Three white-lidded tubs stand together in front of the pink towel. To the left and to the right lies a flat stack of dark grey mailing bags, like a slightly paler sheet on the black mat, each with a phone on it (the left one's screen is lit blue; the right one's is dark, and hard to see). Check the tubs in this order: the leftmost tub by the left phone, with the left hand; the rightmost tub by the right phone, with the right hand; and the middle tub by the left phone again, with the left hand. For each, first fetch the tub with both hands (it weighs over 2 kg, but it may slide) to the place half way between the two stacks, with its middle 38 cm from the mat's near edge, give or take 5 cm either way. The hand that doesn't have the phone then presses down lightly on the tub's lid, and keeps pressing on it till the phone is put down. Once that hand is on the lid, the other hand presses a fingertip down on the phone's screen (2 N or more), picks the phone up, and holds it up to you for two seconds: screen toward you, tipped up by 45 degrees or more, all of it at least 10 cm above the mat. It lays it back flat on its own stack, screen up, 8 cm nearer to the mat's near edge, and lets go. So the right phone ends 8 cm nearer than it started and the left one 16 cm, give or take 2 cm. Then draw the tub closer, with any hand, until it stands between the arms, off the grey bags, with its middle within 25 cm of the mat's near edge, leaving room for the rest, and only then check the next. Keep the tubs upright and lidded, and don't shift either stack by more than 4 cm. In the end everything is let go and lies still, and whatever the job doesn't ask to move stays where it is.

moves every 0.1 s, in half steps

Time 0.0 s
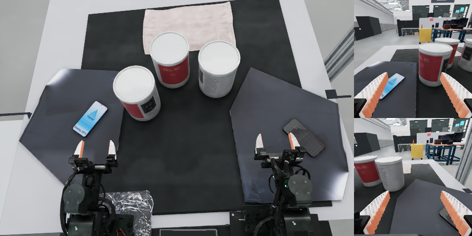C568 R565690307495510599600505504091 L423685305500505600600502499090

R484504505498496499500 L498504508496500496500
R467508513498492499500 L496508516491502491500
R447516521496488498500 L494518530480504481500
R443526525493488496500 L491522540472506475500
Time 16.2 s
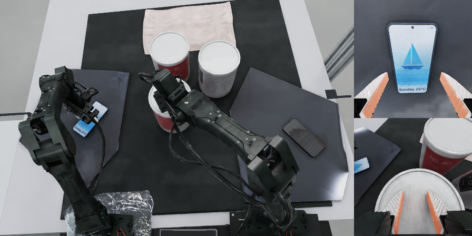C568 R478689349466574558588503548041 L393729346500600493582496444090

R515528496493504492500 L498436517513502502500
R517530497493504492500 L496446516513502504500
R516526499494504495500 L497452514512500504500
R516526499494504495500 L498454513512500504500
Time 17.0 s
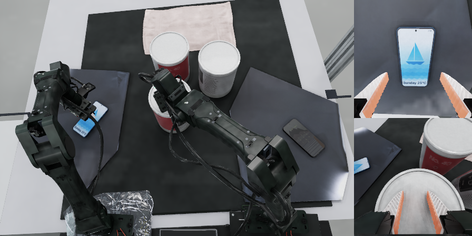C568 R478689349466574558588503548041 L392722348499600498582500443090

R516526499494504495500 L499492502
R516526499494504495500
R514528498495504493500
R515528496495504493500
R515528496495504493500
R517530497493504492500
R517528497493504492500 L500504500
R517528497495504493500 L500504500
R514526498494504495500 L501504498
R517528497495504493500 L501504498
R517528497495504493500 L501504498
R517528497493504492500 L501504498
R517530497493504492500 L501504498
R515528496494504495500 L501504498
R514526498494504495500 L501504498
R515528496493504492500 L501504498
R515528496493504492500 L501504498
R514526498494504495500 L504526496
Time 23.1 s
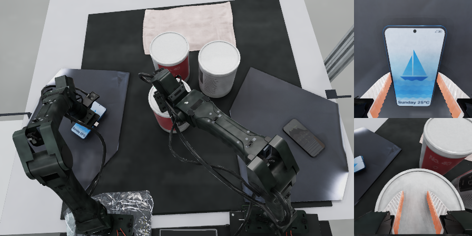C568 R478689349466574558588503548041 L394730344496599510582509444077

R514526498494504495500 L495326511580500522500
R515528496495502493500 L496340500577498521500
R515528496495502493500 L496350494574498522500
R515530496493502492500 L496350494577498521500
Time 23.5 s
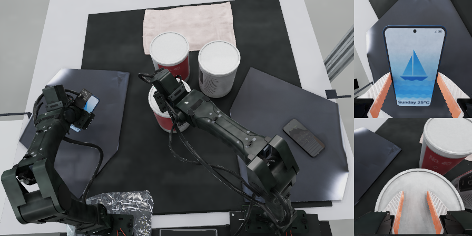C568 R478689349466574558588503548041 L394708345484583554578544456077

R515528496493502492500 L496358494571498520500
R515528496495502493500 L496366494563498518500
R513526497494502495500 L496388496549498513500
R515528496493502492500 L496404496539498511500
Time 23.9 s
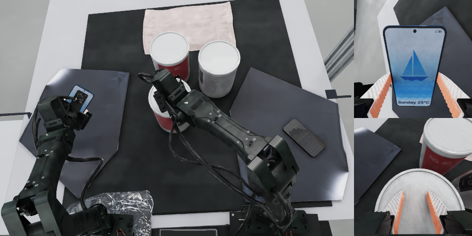C568 R478689349466574558588503548041 L394696344478564574575560470077

R513528496493502492500 L495422497530498508500
R513526497494502495500 L494432499522498504500
R513526497495502493500 L493436501520500505500
R513528496495502493500 L495434502520500505500
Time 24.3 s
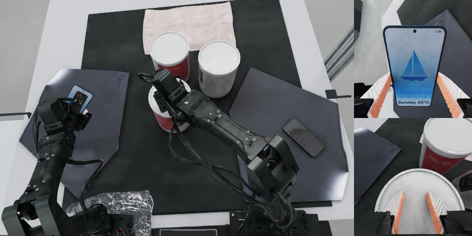C568 R478689349466574558588503548041 L394695343478562575574561472077

R513528496495502493500 L495434502520500505500
R515528496495502493500 L495434502520500505500
R515530496493504492500 L496442503517500506500
R515530496493504492500 L496460503510500503500
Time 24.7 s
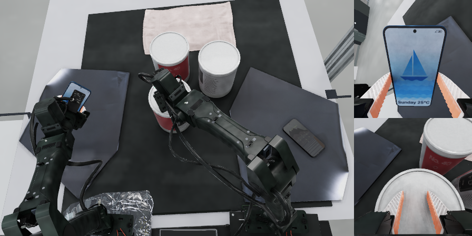C568 R478689349466574558588503548041 L394689343477556579573564476077

R515528496495504493500 L496480503
R516526499494504495500 L496486503
R517528497495504493500 L496488503
R517528497493504492500 L496488503
R515530496493504492500 L498488504
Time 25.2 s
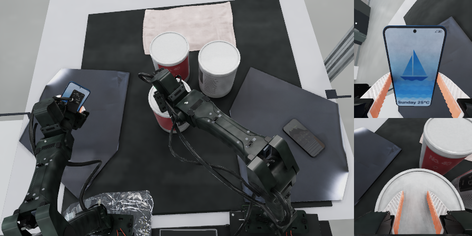C568 R478689349466574558588503548041 L394688343476556579573564477077

R514528498495504493500 L498486504
R514526498494504495500 L498488504
R516528499495504493500 L499494502
R517528497495504493500
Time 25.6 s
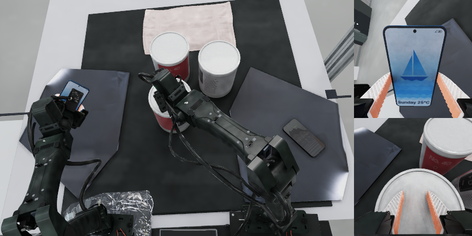C568 R478689349466574558588503548041 L394687344476555580573565477077

R517528497495504493500
R517530497493504492500
R517528497493504492500
R515528496495504493500
R514526498494504495500
R517528497495504493500
R517528497495504493500
R517530497493504492500
R517530497493504492500
R517528497495504493500
R514526498494502495500
R515528496493504492500
R515528496493502492500
R514526498494502495500
R514526498494504495500 L501514494490500497500
R513528496495502493500 L500528487479500494500
R513528496495502493500 L498548477461500489500
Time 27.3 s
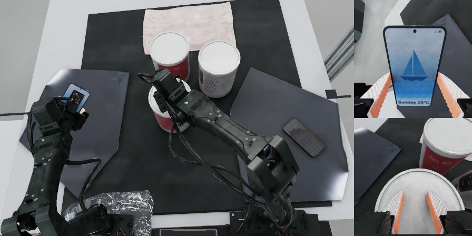C568 R478689349466574558588503548041 L394690341478563575575560472077

R515528496493502492500 L496562476449500486500
R515530496493502492500 L496576473441500484500
R515528496494502495500 L496580471439502483500
R513526497494502495500 L496578471441502484500
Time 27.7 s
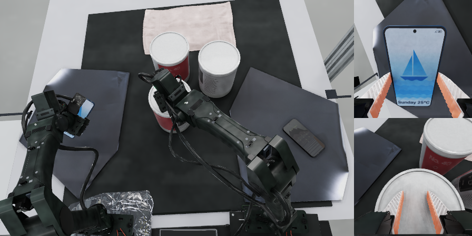C568 R478689349466574558588503548041 L394700335484584551580542456077

R514528494493502492500 L496576471441502484500
R514528494493502492500 L497580470439504483500
R513526496494502495500 L496582467437502484500
R514526498494502495500 L497582470446502487500
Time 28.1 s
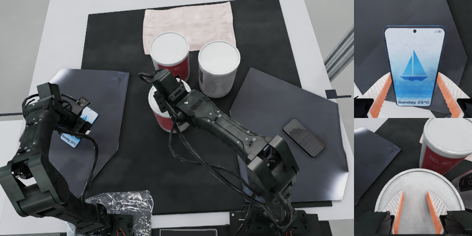C568 R478689349466574558588503548041 L394714329495599514583512445077

R513528496495502493500 L497578474456502489500
R513528496493502492500 L496578480471502495500
R514530494493502492500 L496580482481502497500
R515528496495502493500 L497574483487502500500
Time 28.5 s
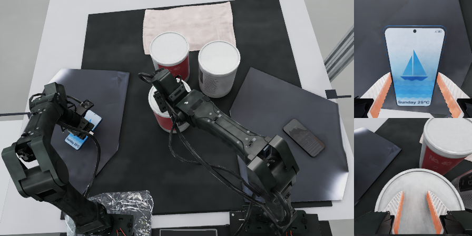C568 R478689349466574558588503548041 L393723330498600505583504444077

R514526498494502495500 L503576472485502499500
R515528496493502492500 L505574462483502498500
R514528494493502492500 L508570462483502498500
R513526496495502493500 L508562462483502498500
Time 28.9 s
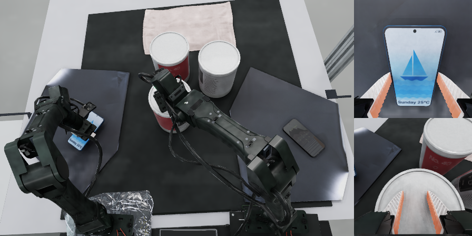C568 R478689349466574558588503548041 L393729331498600506583505444077

R513526497494502495500 L507558463483502498500
R514528498495502493500 L508556462483502498500
R513528496495502493500 L508554462483502498500
R513528496493502492500 L508550462483502498500
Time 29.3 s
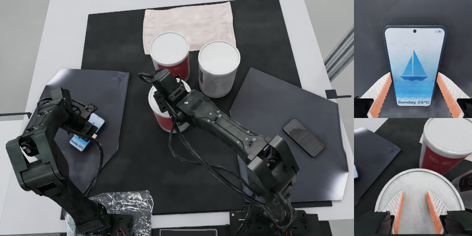C568 R478689349466574558588503548041 L393732331498600505583505444077

R515530496493502492500 L508546462483502498500
R515528496495502493500 L508542462483502498500
R514526498494502495500 L508540462483502498500
R515528496493502492500 L507538463484502496500
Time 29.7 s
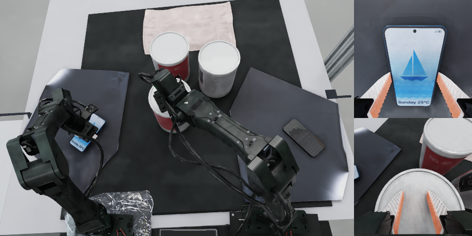C568 R478689349466574558588503548041 L393734331498600505583504444077

R513528496493502492500 L507536463484502496500
R513528496495502493500 L507536463485502499500
R513526497494502495500 L507534463485500499500
R515528496495502493500 L506528470487500498500
